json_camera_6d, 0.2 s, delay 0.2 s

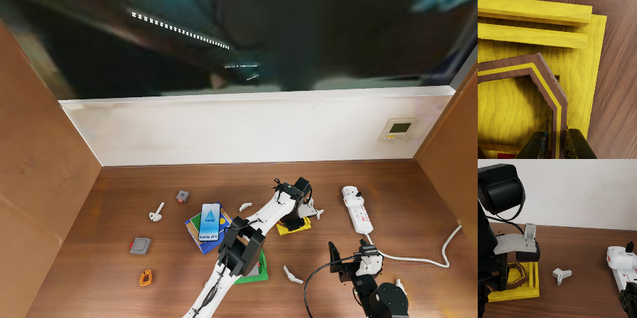R 332 265 698, -7 -66 74, 100 -10 0, 88. L 214 264 921, 23 63 75, 29 69 -67, 8. Camera 882, -3 -69 -72
{"right": {"position": [0.332, 0.265, 0.698], "rotation": [-0.073, -0.741, -0.668, 0.995, -0.099, 0.001], "gripper": 0.088}, "left": {"position": [0.214, 0.264, 0.921], "rotation": [0.928, -0.370, 0.029, 0.294, 0.685, -0.666], "gripper": 0.008}}

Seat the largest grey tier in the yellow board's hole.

{"right": {"position": [0.332, 0.264, 0.697], "rotation": [-0.073, -0.740, -0.668, 0.995, -0.099, 0.001], "gripper": 0.088}, "left": {"position": [0.216, 0.229, 0.891], "rotation": [0.917, -0.398, -0.017, 0.296, 0.710, -0.639], "gripper": 0.000}}
